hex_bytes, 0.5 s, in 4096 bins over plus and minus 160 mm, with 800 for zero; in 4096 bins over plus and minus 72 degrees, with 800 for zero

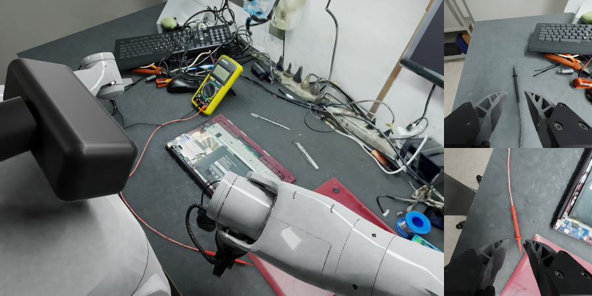R 21 649 232, -8 99 9, 46 -5 89, 32. L -371 638 755, -31 72 62, 90 1 44, 32. Camera 713, 0 77 63, 100 0 0

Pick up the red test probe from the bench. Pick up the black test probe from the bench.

8F17F387685B77C70BA1D7CC7ED91E88382076DA79
